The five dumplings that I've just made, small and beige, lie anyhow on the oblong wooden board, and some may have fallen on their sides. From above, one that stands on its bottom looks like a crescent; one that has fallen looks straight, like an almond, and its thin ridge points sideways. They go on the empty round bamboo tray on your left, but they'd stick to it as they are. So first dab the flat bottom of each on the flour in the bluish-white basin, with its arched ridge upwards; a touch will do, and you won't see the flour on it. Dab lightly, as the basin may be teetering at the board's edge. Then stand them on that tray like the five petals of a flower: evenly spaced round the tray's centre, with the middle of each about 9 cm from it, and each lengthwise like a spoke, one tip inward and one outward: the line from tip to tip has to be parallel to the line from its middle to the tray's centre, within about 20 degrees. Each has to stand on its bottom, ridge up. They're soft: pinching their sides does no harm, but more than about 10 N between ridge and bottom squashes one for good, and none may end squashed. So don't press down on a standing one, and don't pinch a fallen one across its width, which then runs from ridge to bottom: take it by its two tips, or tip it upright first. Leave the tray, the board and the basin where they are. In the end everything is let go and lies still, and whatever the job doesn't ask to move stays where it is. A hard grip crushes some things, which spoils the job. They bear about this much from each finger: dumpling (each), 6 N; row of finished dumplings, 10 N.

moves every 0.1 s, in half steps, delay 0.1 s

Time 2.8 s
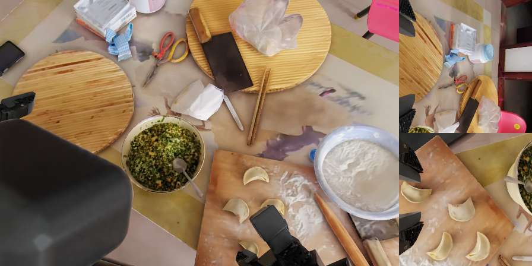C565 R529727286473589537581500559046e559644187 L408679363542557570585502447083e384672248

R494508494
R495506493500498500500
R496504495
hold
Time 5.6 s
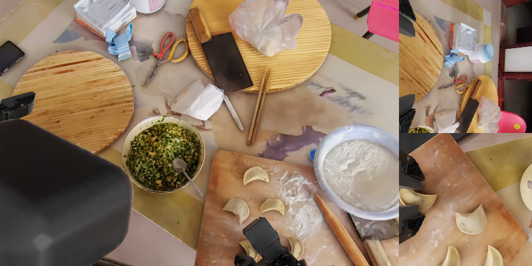C565 R528739284472588538580500560022e558645187 L408679363542557570585502447083e384672248

R501500502500500500495
R501500502500500500508
R500486500
R500472500
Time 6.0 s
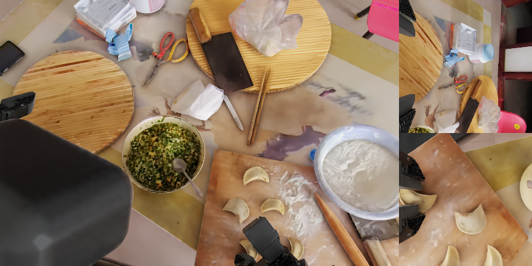C565 R528738284472588538580500560022e558645187 L408679363542557570585502447083e384672248

R498446501
R497430499
R498452501
R498484501
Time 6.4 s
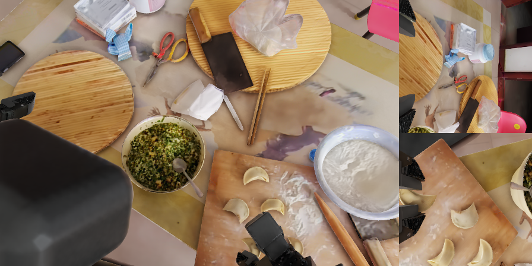C565 R528728285472588538580499560022e559643186 L408679363542557570585502447083e384672248

hold
hold
R497500497
R497500497
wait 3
R522488513500504500500
R544476527499510498500
R561468540501514496500
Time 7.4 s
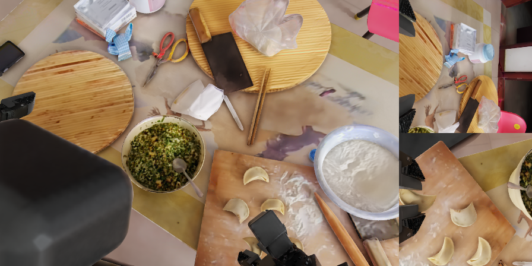C565 R532726286473589537582500558022e560643187 L408679363542557570585502447083e384672248

R559468540501514497500
R562468542502514495500
R542480528501510497500
R540478528501510497500
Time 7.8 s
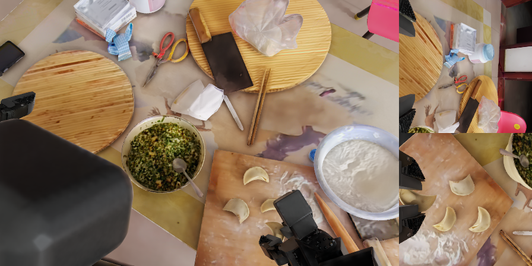C565 R543720293478589539587499550022e561646192 L408679363542557570585502447083e384672248

R551474531499514498500
R563468539501514496500
R542480528501510497500
R542482528501510497500
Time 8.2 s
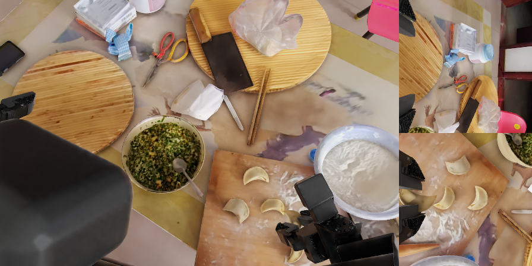C565 R552715298483590540590498543022e564649197 L408679363542557570585502447083e384672248

R551480531499512498500
R565474540501514496500
R542482528499510498500
R542488528499510498500
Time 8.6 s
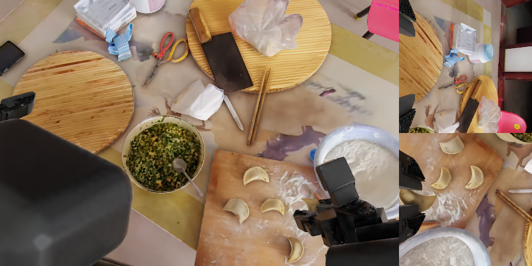C565 R561712303487590541593497536022e566650203 L408679363542557570585502447083e384672248

R555492534499512498500
R567490540499514498500
R541494526499510498500
R541500526499510498500
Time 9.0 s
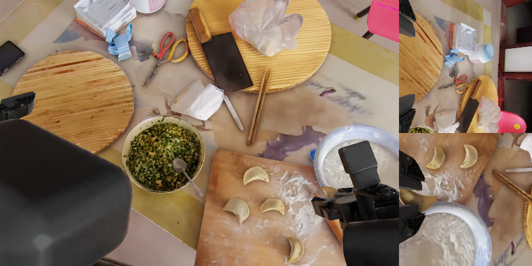C565 R572711310492591541596496528022e569651211 L408679363542557570585502447083e384672248

R554506532499514498500
R569506539499516496500
R543504525499510498500e515494529
R537520521499510498500
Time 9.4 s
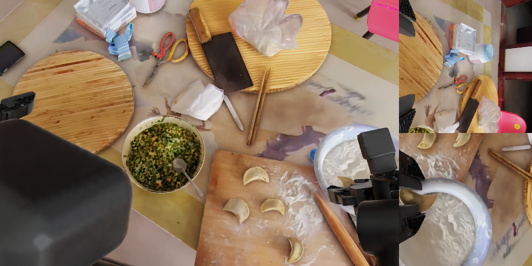C565 R581712315496591540598495520022e570652218 L408679363542557570585502447083e384672248

R545538524499514496500
R551548529497518497500
R528530518497510499500
R520534514499508498500
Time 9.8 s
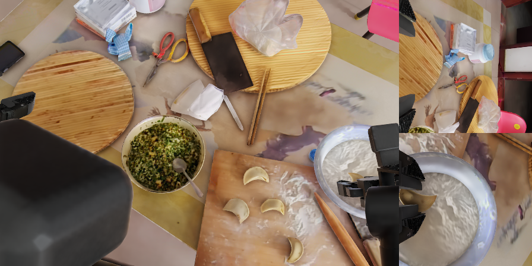C565 R588719319500592539599495512022e570653222 L408679363542557570585502447083e384672248

R522550515499510498500
R513552508500506500500
R508540504
R504524499
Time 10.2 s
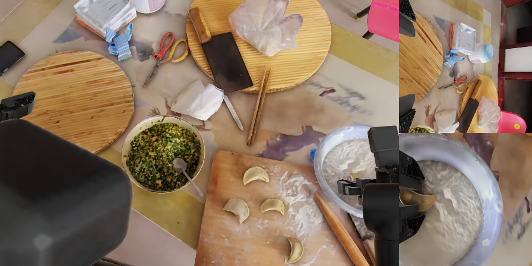C565 R591728321502592540599494508022e568656225 L408679363542557570585502447083e384672248

R501514497
R501510496
R501508496
R501490496
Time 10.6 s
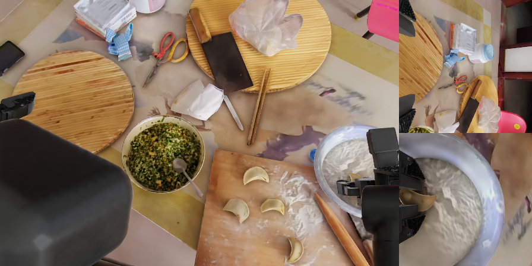C565 R591728321502592539599494508022e568656224 L408679363542557570585502447083e384672248

R501476496
R490450495500506500500
R479432495502510499500e503498501
R452426490504516501500e518480491
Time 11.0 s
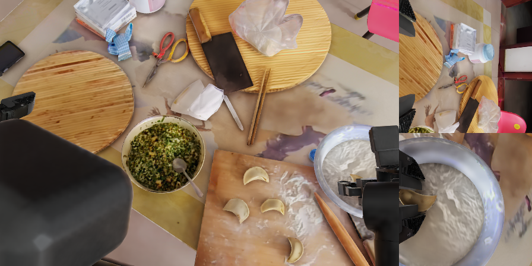C565 R588721319503592538600495504022e569655224 L408679363542557570585502447083e384672248

R435426479504522501500
R429444468504524499500e518476472
R418452459504524499500e493500469
R407460455502526499500e473520467
